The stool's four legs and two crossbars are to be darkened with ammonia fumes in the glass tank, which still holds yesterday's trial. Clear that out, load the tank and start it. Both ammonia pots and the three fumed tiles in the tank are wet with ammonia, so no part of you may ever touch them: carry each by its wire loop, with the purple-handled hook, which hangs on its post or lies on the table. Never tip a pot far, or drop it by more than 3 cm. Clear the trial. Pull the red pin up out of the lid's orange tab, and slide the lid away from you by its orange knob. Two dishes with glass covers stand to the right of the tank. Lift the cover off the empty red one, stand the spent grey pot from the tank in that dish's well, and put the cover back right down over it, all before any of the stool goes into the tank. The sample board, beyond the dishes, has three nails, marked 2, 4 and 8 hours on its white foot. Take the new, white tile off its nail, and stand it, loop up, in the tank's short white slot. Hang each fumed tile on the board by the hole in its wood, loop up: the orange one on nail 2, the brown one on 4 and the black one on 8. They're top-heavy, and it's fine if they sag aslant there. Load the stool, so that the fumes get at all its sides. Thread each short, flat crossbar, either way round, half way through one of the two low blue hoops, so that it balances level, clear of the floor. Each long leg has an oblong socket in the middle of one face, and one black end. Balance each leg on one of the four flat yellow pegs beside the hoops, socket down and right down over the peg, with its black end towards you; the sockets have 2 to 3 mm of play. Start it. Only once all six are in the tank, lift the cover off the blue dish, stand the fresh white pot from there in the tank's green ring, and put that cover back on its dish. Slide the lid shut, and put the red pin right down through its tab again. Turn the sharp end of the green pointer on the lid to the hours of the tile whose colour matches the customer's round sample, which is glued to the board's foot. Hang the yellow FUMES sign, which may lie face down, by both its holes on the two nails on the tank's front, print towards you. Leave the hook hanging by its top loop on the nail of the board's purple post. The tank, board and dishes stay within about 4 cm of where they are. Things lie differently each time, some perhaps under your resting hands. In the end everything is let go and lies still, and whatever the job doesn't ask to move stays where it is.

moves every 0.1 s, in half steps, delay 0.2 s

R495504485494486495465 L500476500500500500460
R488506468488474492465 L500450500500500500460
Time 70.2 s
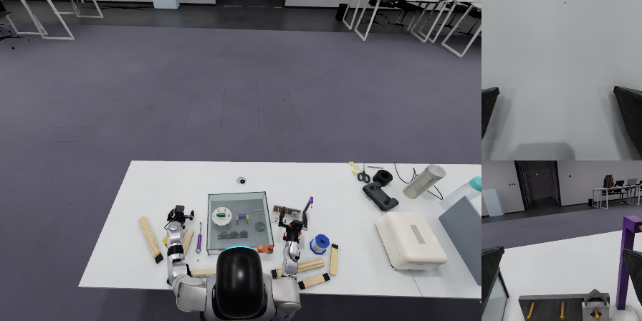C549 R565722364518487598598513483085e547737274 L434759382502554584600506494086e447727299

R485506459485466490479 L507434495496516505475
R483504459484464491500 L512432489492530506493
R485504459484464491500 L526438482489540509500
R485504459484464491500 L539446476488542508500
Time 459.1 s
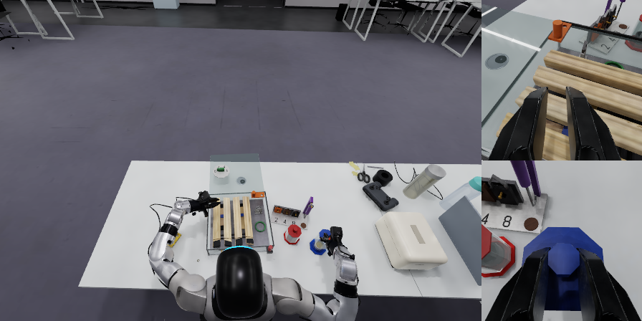C549 R597726338509565575599500488018e583705267 L483722374583538540544499410013e436702309

R563480519e511450509
R565500516
R569514514
R567516510
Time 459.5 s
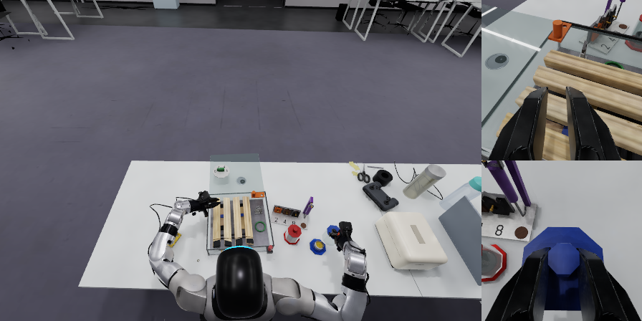C549 R605720340508566575599501488018e585697269 L483722374583538540544499410013e436702309

R566528503
R564540499
R558538497
R548544493
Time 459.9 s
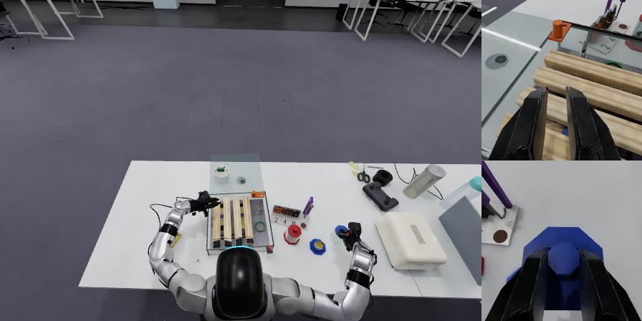C549 R616725341508565576599502487018e586695272 L483722374583538540544499410013e436702309

R538544493
R534542495
R529540491
R519524493
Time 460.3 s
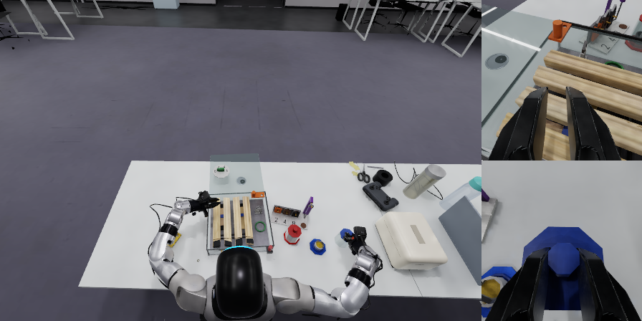C549 R623733341508564576599502487018e586698275 L483722374583538540544499410013e436702309

R512520495
R506516500
R504518501
R503514503
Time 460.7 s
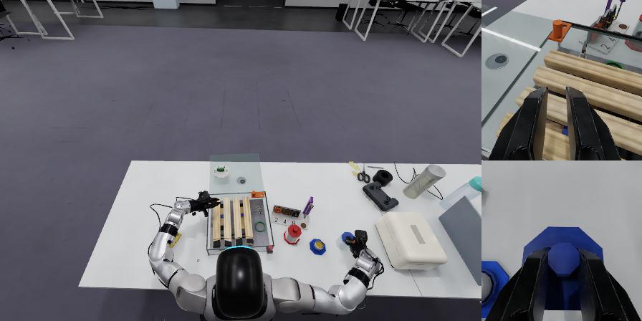C549 R626738340509565576599502487018e586700278 L483722374583538540544499410013e436702309

R503512503
R503508503
R504506501
R503504503
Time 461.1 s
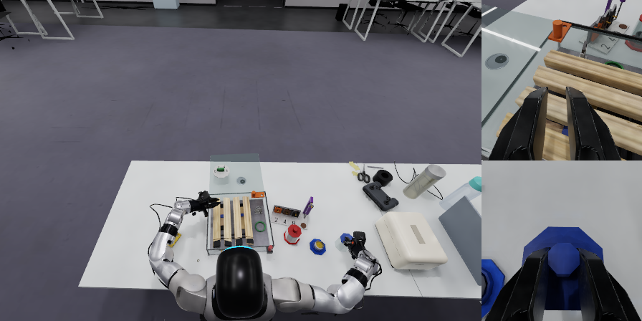C549 R626741340509565576599502487018e585702278 L483722374583538540544499410013e436702309

R503504503
R502502504
R503500503
hold
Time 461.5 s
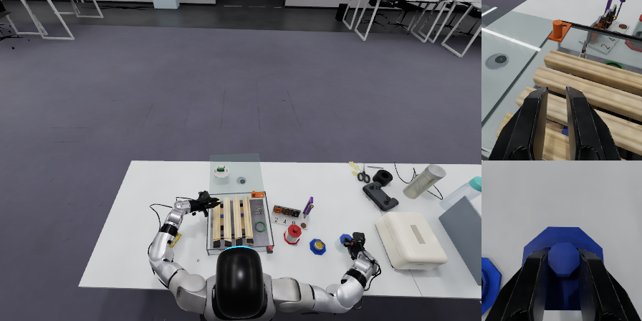C549 R626743339509565576599502487018e585703279 L483722374583538540544499410013e436702309

hold
hold
hold
hold
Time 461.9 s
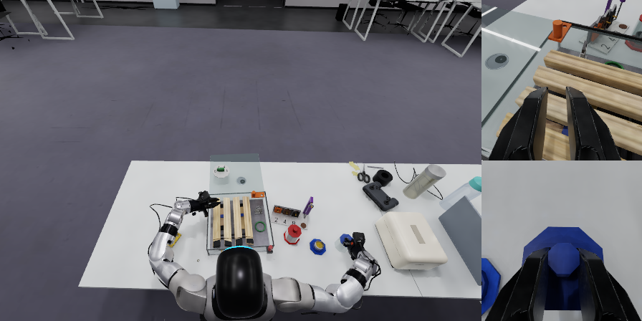C549 R626743340509564576599501487018e585703279 L483722374583538540544499410013e436702309

hold
hold
R500498500500500500533
R500498500500500500533
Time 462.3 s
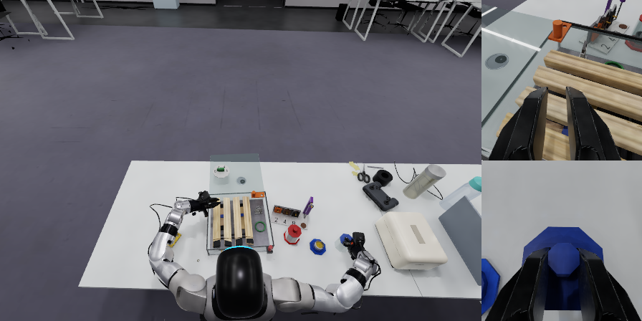C549 R626743340509564576599501487018e585703279 L483722374583538540544499410013e436702309

R500498500500500500525
R500500500500500500506
hold
hold
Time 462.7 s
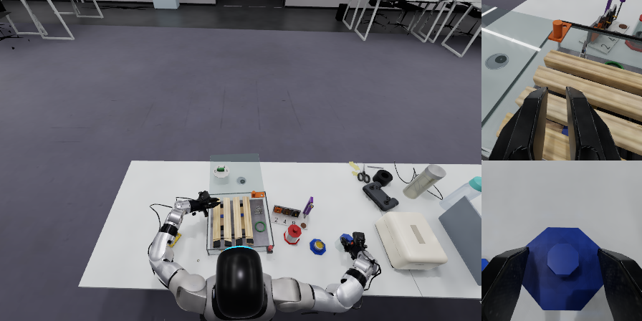C549 R626743340509565576599501487049e585703279 L483722374583538540544499410013e436702309

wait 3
R497482485
R495464469
R490444465
R490434475506500502500
R491450492509500502500
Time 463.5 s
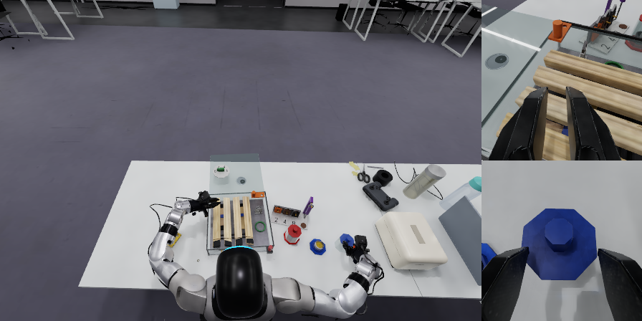C549 R626741334509567573599500487049e585700275 L483722374583538540544499410013e436702309

R495470506509500502500
R499486507506500502500
hold
hold
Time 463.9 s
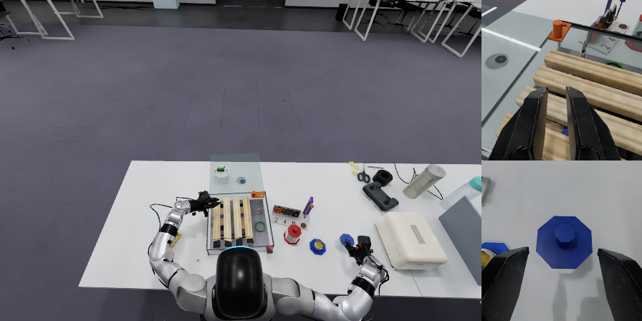C549 R625734332509565575599500488049e585697270 L483722374583538540544499410013e436702309

hold
hold
R477498520513494500500
R453498539524486502500
R458496537521486500500
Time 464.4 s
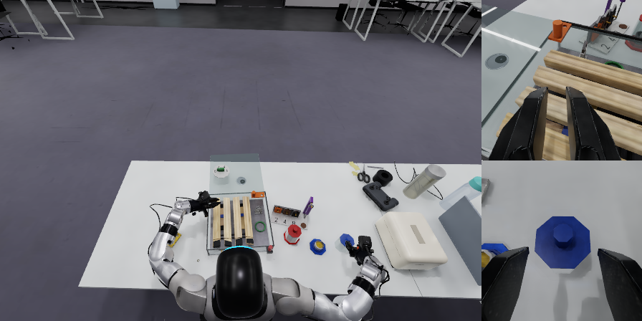C549 R625734332509565576599501488049e585697270 L483722374583538540544499410013e436702309

R455494540521484500500
R447498547526482501500
R456500536520484501500
R455500538521484500500
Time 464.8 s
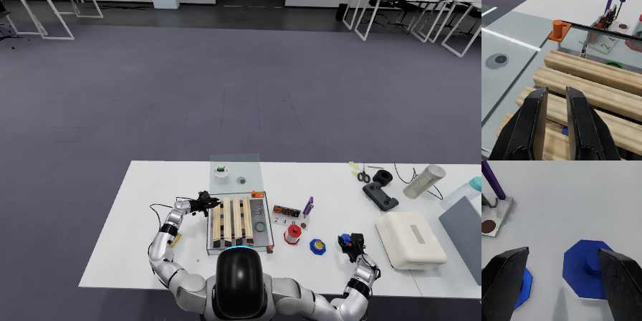C549 R617733339501554584600504496049e584702269 L483722374583538540544499410013e436702309

R447500544524482500500
R456500536521486500500
R453502536520484498500
R445500543524482500500
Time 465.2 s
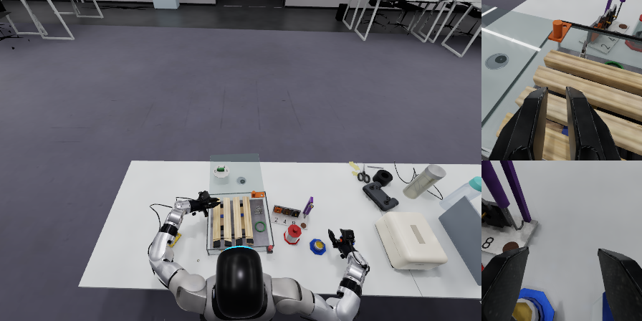C549 R609733347492541591600506506049e583708270 L483722374583538540544499410013e436702309

R455500535518484500500
R457502532517484499500
R457502532518486500500
R455502535521486500500
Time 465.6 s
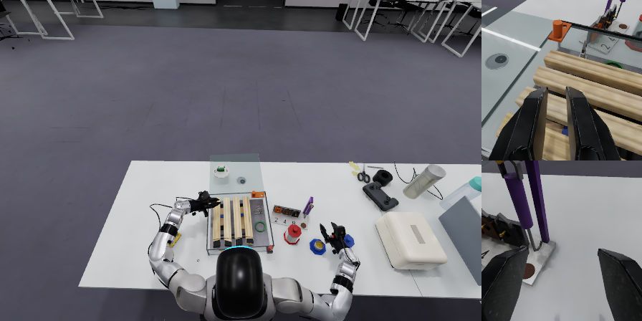C549 R601733353484529594599505515049e581713273 L483722374583538540544499410013e436702309

R469504521511490499500
R472502518510490498500
R472502518508490499500
R473500519511490499500
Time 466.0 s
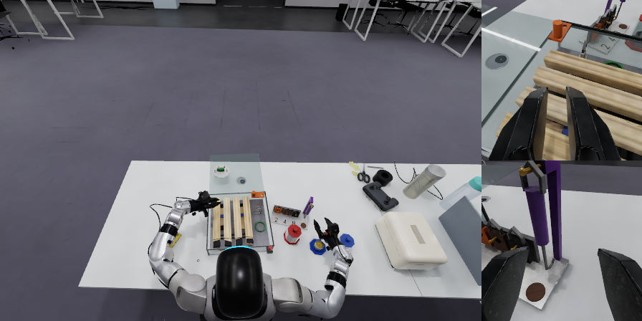C549 R596733358478519596598503522049e579717276 L483722374583538540544499410013e436702309

R476502516508492499500
R478502513508492499500
R477500512507492501500
R478500513507492501500
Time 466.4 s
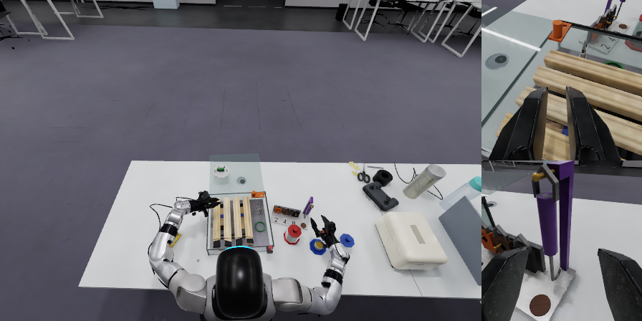C549 R592733361474514596597502526049e578719279 L483722374583538540544499410013e436702309

R477500515506492500500
R480502512506494500500
R484502507
R489500504
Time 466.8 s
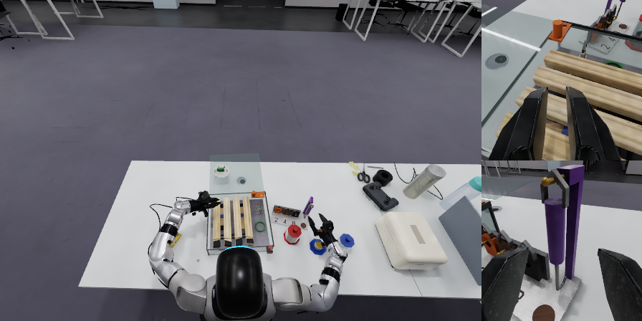C549 R590733363472510595596502528049e577720281 L483722374583538540544499410013e436702309

R489498504
R489498504
R488496505
R489496504
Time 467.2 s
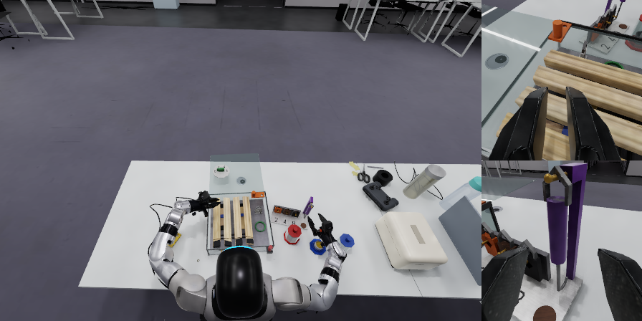C549 R590734363471509595596502529049e576720282 L483722374583538540544499410013e436702309

R493498502
hold
hold
hold
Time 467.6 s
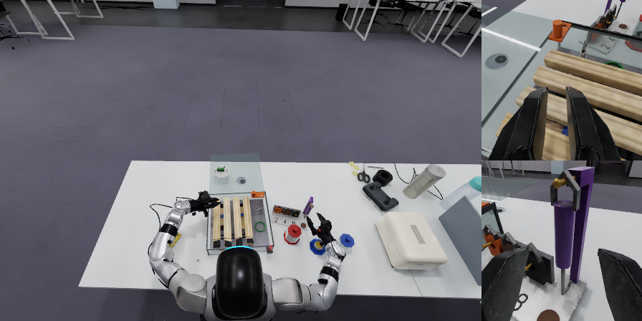C549 R589733363470509595595501530049e576721282 L483722374583538540544499410013e436702309

hold
R497502513
R494502526500502500500
R492506530
R495510525
R496510520
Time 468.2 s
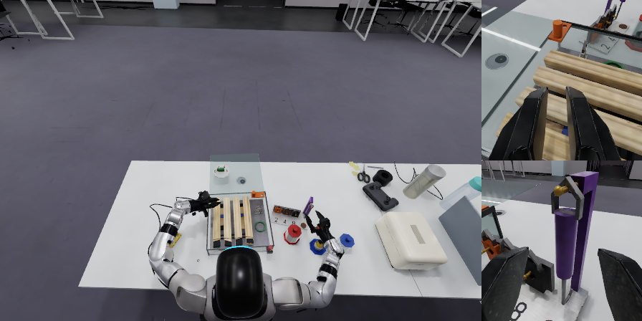C549 R587733367469508595595501531049e576721284 L483722374583538540544499410013e436702309

R498508512
R499506510498502499500
R498504512
R495502515
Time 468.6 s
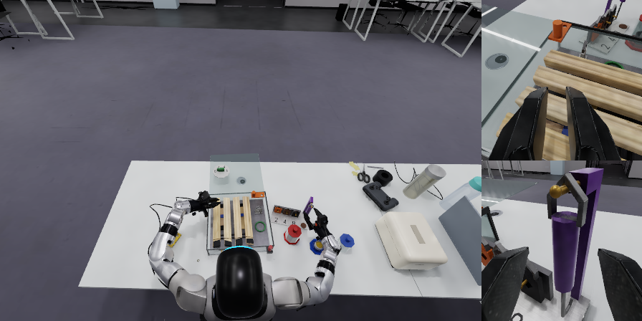C549 R586734370470508595595501530049e575721288 L483722374583538540544499410013e436702309

R495504515
R497504513
R499504507
hold
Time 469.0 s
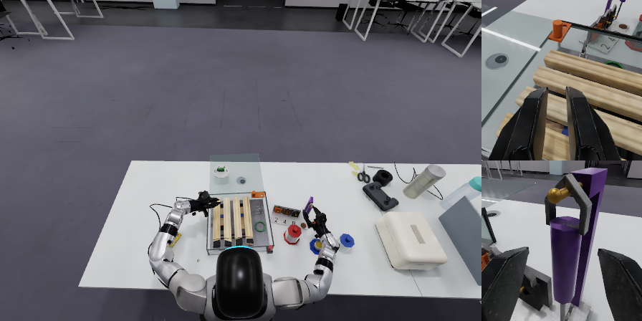C549 R586734372471508595596501529049e574721289 L483722374583538540544499410013e436702309

hold
hold
hold
R499500502500502500460
R500500500500502500460
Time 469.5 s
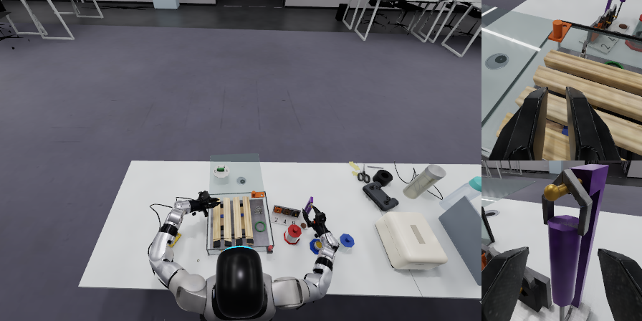C549 R586734373471509595596501529049e574721290 L483722374583538540544499410013e436702309

R498498499500500500465
R501502498499500502484
R501502498500500500484
R501502498500500500484
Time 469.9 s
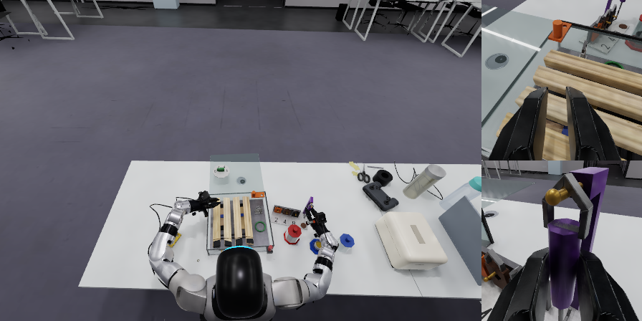C549 R586734373472508595596500529017e574721290 L483722374583538540544499410013e436702309

hold
hold
hold
hold
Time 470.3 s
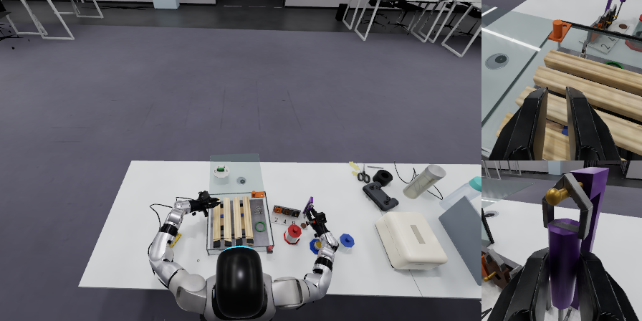C549 R586734373471508595596500529017e574721290 L483722374583538540544499410013e436702309

R500494500
R500486500
R500486500
R499486502
R500486503
R500486503
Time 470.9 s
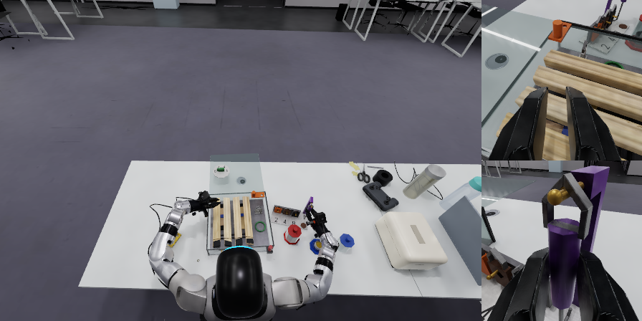C549 R585734373471510595596501529017e575721289 L483722374583538540544499410013e436702309

R502488501
R502488501
R502492501
R500494503
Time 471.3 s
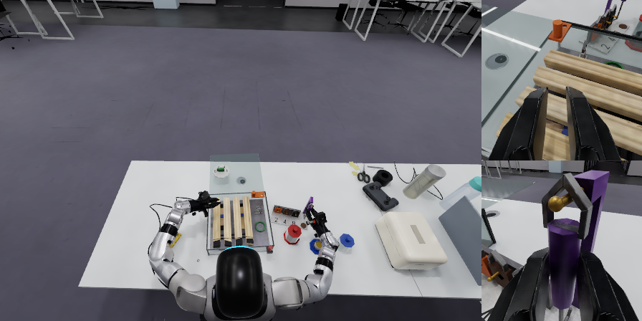C549 R585733373471510595596501529017e575721289 L483722374583538540544499410013e436702309

R499496502
hold
hold
hold
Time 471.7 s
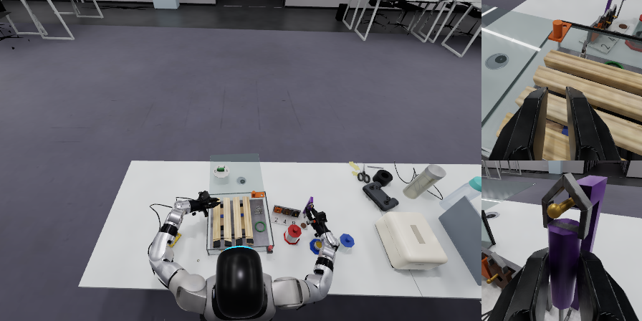C549 R585733373471509595596501529017e575721289 L483722374583538540544499410013e436702309

hold
R498500493
R498500487
R497500482
R496500483
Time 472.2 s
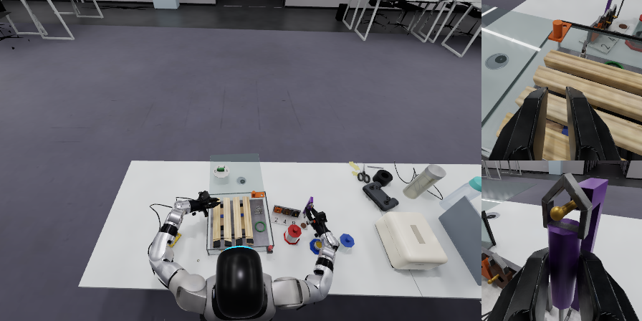C549 R585733372471509595596500529017e575721289 L483722374583538540544499410013e436702309

R494498482
R494498482
R494500482
R496500483
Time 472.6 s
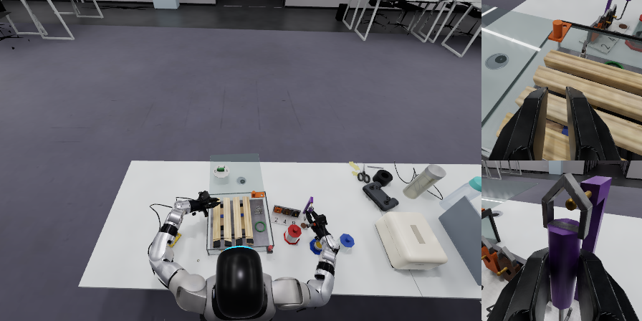C549 R585732369471509595596500529017e575721285 L483722374583538540544499410013e436702309

R496502483
R497502485
R499502489
R500502494
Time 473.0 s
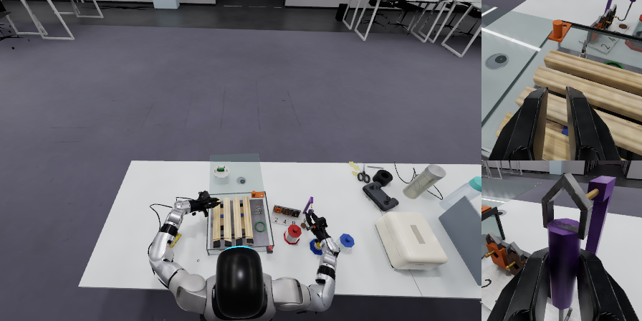C549 R584732366471509595596500529017e575721281 L483722374583538540544499410013e436702309

R500504497
R500506497
R503506497
R503506497
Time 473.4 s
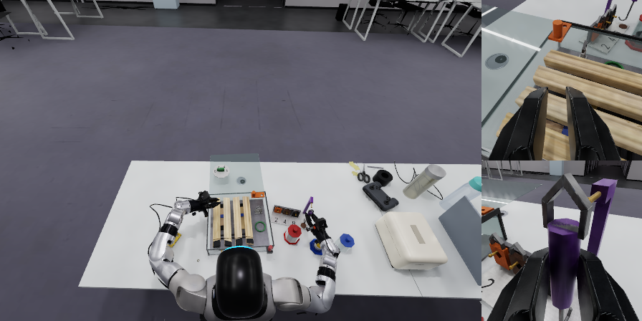C549 R583732365471508595596499529017e575722280 L483722374583538540544499410013e436702309

R503504497
R501504498
hold
hold
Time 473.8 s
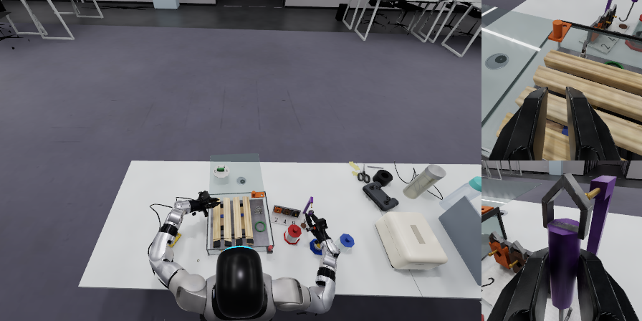C549 R584732365471508595596500529017e575722280 L483722374583538540544499410013e436702309

hold
R498494496
R498488493
R496480489
R497476492
R504472474501512498490
